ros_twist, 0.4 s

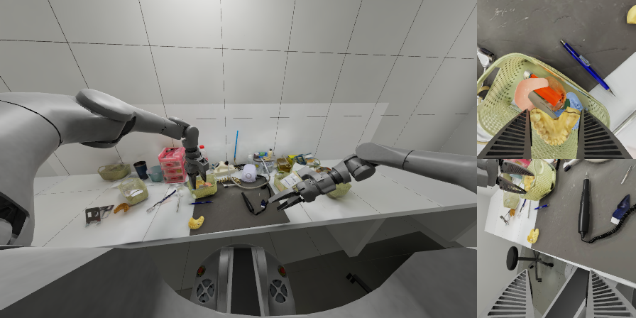R 184 -144 140, 0 81 -59, 25 -57 -78, 80. L 400 257 82, 13 1 -99, -81 58 -10, 69. Base. Camera -244 24 591, 89 0 -47, 0 -100 1

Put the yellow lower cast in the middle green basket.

right_twist: {linear: {x: 0.000, y: 0.000, z: 0.000}, angular: {x: 0.00, y: 0.00, z: 0.00}}
right_gripper: {position: 0.082}
left_twist: {linear: {x: 0.005, y: 0.002, z: -0.022}, angular: {x: 0.00, y: 0.00, z: 0.00}}
left_gripper: {position: 0.029}
cmd_vel: {linear: {x: 0.000, y: 0.000}, angular: {z: 0.000}}
